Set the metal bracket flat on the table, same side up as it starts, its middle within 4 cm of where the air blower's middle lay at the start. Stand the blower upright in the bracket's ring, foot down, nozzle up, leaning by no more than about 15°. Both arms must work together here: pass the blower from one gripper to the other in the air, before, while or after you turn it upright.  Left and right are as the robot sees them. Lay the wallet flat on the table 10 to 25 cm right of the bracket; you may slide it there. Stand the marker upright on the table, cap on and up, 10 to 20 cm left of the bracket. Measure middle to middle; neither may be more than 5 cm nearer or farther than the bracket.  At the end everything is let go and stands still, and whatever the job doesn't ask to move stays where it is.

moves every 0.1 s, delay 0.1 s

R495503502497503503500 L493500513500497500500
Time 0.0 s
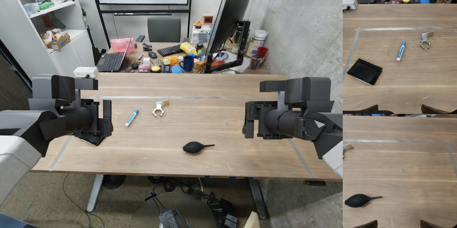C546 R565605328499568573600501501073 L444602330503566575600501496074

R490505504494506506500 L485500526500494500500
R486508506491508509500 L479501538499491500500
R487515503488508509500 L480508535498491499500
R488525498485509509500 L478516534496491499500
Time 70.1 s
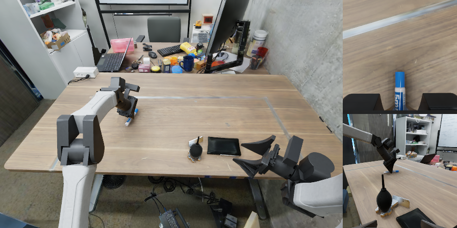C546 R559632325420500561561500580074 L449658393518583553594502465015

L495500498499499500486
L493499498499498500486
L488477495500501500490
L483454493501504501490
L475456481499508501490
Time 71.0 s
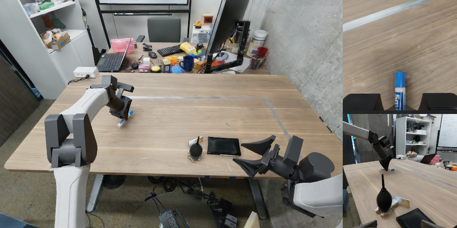C546 R559632325420500561561500580074 L441654386520586547592501460015

L478471463504522501490
L479469467507523500490
L481470467509523500490
L483472466509523499490
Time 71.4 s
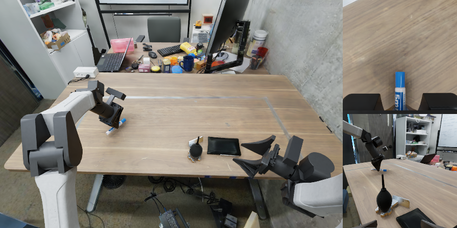C546 R559632325420500561561500580074 L433653372527588539584498446015

L486476467511523499490
L488480468512524498490
L492481475512521498490
L497486484512517499490
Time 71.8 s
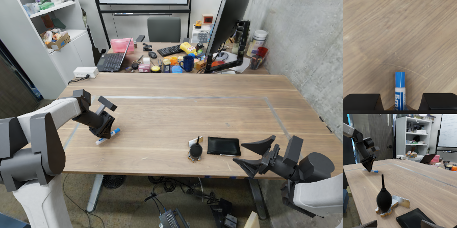C546 R559632325420500561561500580074 L427654357536587534574496432015

L501492489511515500490
L503498496510511500490
L501500504509508500490
L499500509509505500490
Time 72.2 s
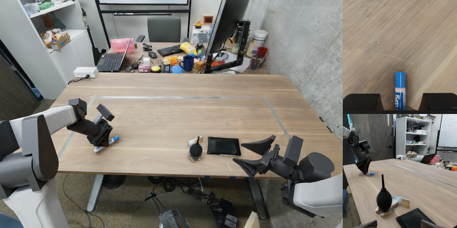C546 R559632325420500561561500580074 L427657351541586531566495425015

L498498508507504501490
L498498508507504501490
L498498508507504501490
L498498508506504501490
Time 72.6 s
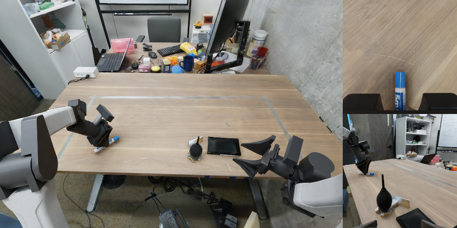C546 R559632325420500561561500580074 L427658351542585532566496425015

L498498508506504501530
L498498508506504501530
L498498508506504501527
L493498516509503504507
L490499518510503506500
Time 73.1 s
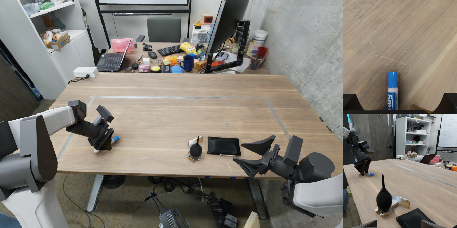C546 R559632325420500561561500580074 L430657348546584529565491424043

L490499518510503506500
L490499518510503506500
L491498518504503512500
L493496519498503518500
L491493519493503524500
L494491512487502525500
L494493497482500525500
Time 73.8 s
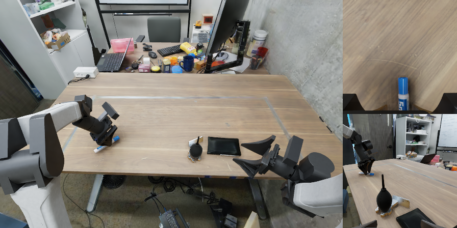C546 R559632325420500561561500580074 L429657355534590527563500422043

L492497487478498525500
L490501482476497525500
L489503481476497525500
L489503482480498521500
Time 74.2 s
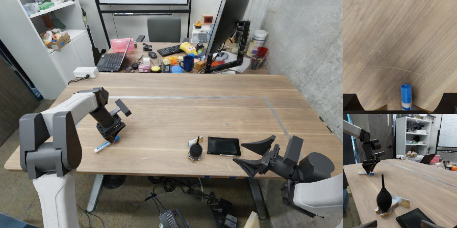C546 R559632325420500561561500580074 L429657357513598513562502422043

L488502482484499516500
L487501484488499512500
L488499488491499509500
L491499490493500506500
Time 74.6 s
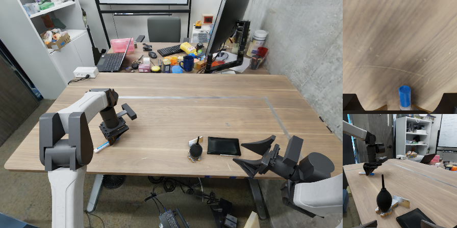C546 R559632325420500561561500580074 L428659355499600502562502422043

L493499491494500505500
L494499492495500504500
L495499493495500503500
L496499493496500502500
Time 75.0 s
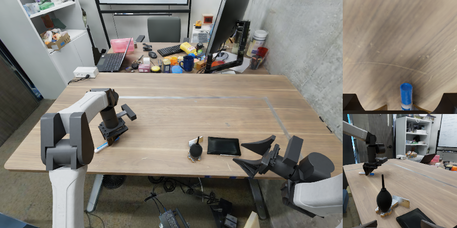C546 R559632325420500561561500580074 L427659354497600500563502422043

L497499494497501502500
L498499495
L499500498
hold
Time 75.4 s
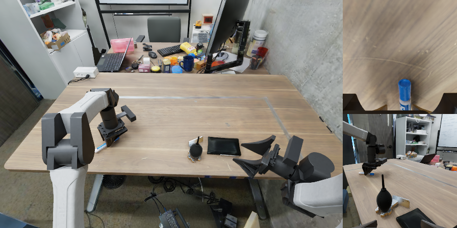C546 R559632325420500561561500580074 L426658352494600496563501422043

hold
hold
hold
L501501501500500499460
L501500500500500499460
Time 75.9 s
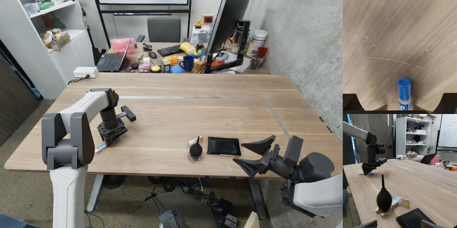C546 R559632325420500561561500580074 L426658352494600496563501422036

L501500500500500499470
L501500501500500499485
L501501500500500499485
L501500501500500499485
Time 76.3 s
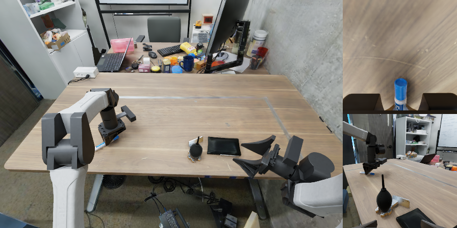C546 R559632325420500561561500580074 L426658352494600496563501422015

L505480504504500497490
L510460507508499495490
L517460513513498493490
L524461519519497490490
L532460525525496487490
L539461530529495485490
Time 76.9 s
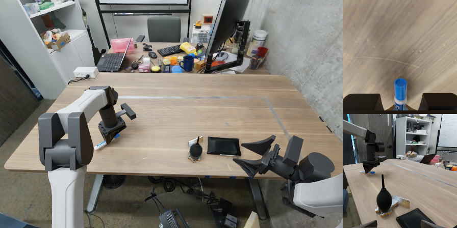C546 R559632325420500561561500580074 L428655352499600499563500423015

L543462537531494483490
L544463540532494481490
L544463540532495479490
L544462538532496478490
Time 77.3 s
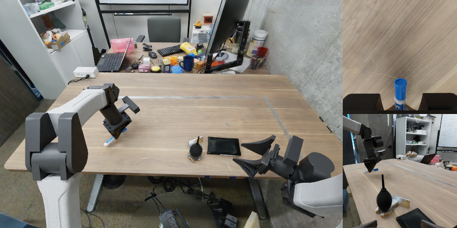C546 R559632325420500561561500580074 L438651356510598516566505425015

L545459537532497477490
L547456537531499477490
L548453535531501476490
L548452533530502475490
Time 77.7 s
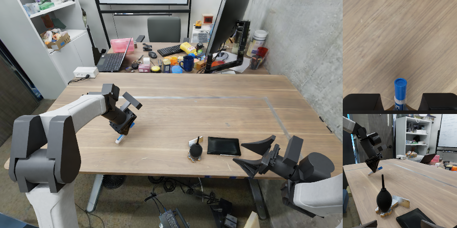C546 R559632325420500561561500580074 L450649362528589537571507429015

L547452527529504474490
L547451524528505474490
L546449519528507474490
L547448515527509474490
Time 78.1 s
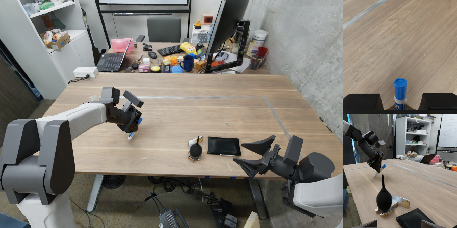C546 R559632325420500561561500580074 L461646365546573550570504429015

L546447509526511474490
L544446505526513474490
L542448497525515475490
L541449491524516475490
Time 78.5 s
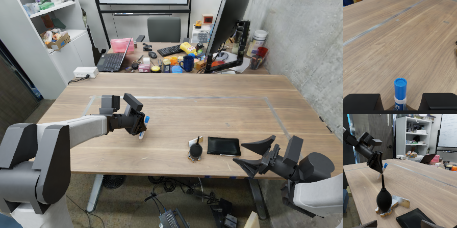C546 R559632325420500561561500580074 L472644364564554555565499424015

L539450484523518476490
L537451479523520478490
L532457474521521480490
L527461472519520482490
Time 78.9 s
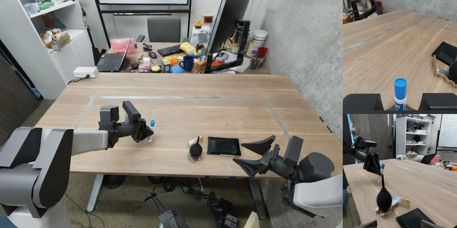C546 R559632325420500561561500580074 L480642357581533549554494416015

L521464477517517486490
L517470480515515489490
L513475484513513491490
L511481484511511492490
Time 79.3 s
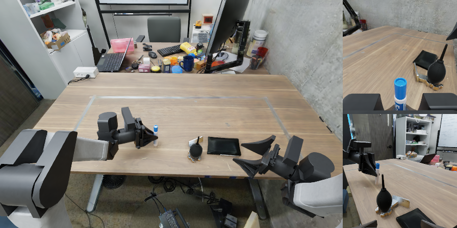C546 R559632325420500561561500580074 L486639349590518540541496409015

L509487485509510494490
L508491487507508495490
L506495492505506496490
L504497496504504497490
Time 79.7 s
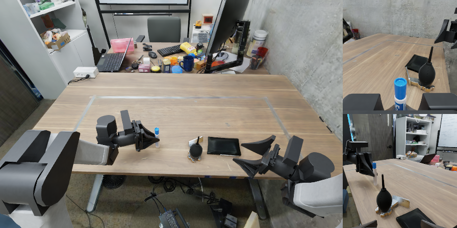C546 R559632325420500561561500580074 L487638345593511534534499406015

L504499498504503497490
L503500499503503498490
L503498499503503498490
L503495498503502498490
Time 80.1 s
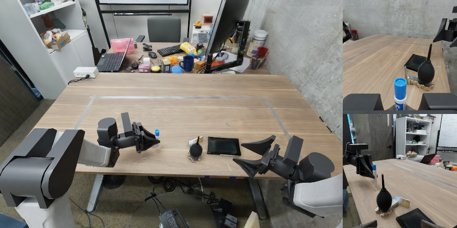C546 R559632325420500561561500580074 L488640345594510533533499406015

L503491499504502498490
L502490499503502498490
L502492498503502499490
L503493498502502499490
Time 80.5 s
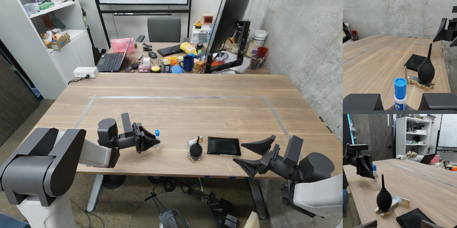C546 R559632325420500561561500580074 L488640345594509533533500406015

L502493498502502499490
L502494499
L502495499
L501496500
